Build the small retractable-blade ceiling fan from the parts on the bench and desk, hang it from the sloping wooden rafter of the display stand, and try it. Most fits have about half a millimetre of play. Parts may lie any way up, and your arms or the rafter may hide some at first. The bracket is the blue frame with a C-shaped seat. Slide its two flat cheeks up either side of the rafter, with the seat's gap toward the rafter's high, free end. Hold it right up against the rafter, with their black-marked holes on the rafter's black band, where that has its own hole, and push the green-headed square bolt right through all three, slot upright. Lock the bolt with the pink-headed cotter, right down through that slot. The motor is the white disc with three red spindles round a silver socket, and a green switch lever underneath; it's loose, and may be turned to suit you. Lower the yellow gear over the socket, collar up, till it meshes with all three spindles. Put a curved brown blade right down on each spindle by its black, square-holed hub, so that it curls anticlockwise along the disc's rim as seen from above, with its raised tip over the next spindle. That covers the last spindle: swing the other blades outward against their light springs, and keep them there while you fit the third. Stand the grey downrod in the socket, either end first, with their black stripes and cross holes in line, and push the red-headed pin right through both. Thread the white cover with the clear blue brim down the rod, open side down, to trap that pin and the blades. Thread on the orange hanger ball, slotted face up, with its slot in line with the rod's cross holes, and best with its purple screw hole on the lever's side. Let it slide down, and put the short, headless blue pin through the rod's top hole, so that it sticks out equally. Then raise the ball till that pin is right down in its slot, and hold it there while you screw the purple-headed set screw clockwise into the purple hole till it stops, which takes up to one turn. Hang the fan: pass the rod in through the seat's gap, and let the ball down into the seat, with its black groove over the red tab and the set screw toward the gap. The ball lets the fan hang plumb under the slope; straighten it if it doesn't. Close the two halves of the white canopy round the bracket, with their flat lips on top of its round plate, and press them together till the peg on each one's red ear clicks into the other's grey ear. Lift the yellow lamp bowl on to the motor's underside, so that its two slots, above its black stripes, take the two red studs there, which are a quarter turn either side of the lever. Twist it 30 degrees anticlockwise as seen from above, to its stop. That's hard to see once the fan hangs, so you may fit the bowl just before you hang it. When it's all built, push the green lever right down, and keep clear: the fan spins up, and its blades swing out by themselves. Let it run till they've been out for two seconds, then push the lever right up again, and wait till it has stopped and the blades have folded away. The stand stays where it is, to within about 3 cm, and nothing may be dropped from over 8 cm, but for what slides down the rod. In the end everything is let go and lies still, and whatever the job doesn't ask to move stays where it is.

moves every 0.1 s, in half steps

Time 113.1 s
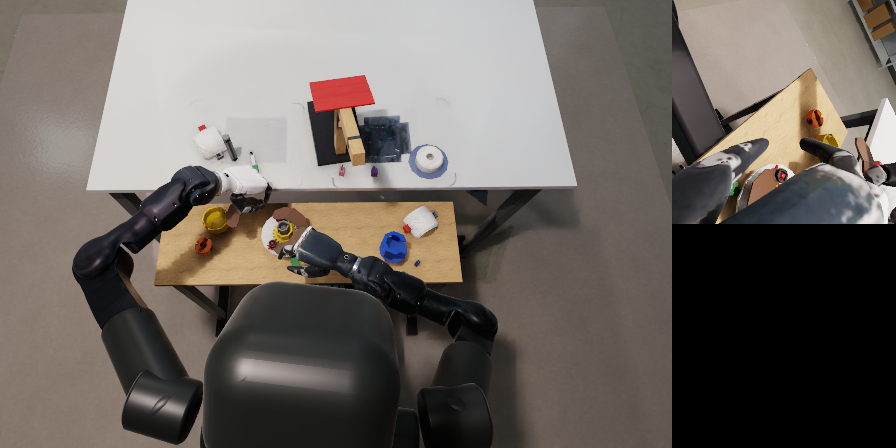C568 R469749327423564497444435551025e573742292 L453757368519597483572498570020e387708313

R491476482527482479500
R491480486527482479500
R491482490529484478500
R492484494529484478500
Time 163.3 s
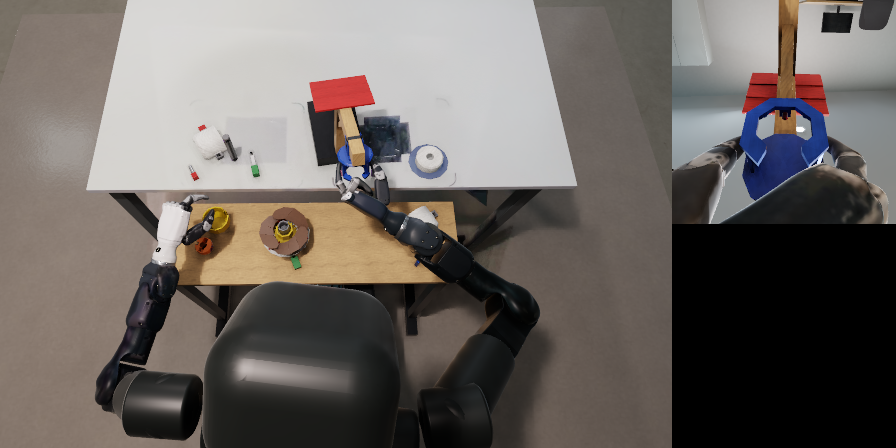C568 R510710371484480597401502484057e589727296 L424746365567531568478421557026e388748260

L521506519508506540500
L523504519508506538500
L523504521508506538500
L523504519508506538500e474472535
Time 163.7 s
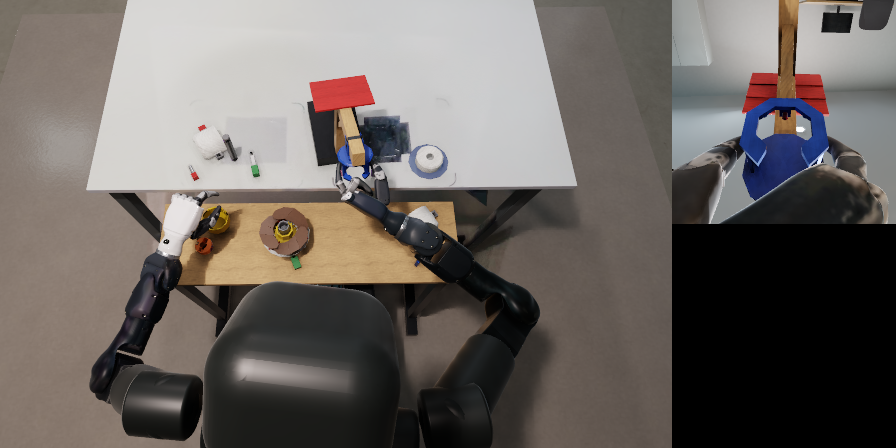C568 R510710371484480597401502484057e589727296 L428748368559544567502416554026e385746265

L525506519508506538500e474470535
L521502517508506540500
L523498519508506540500
L523502519508506540500
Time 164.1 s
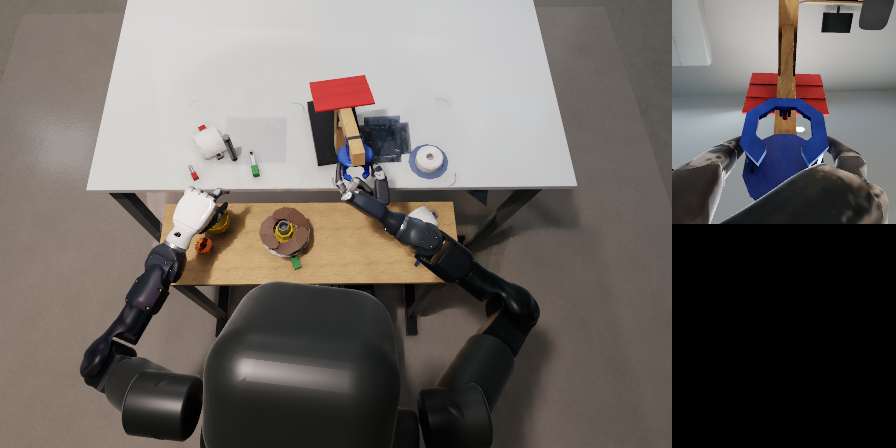C568 R510710371484480597401502484057e589727296 L433750371547556568527417549026e382741271

L525502519508508538500
L523504519508508538500
L523502519508506538500
L523502519508506538500
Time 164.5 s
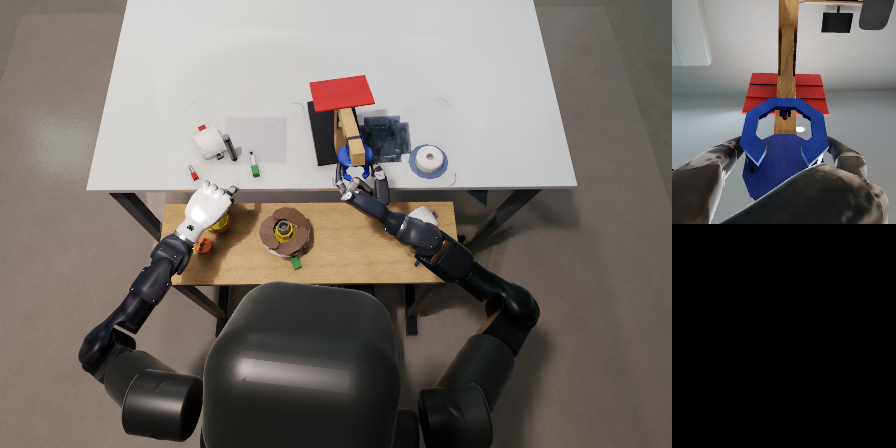C568 R510710371484480597401502484057e589727296 L437753374533564569551426544026e382739277

L523502517508508538500
L521502519508506538500
L521502521510506538500
L523502521510508538500
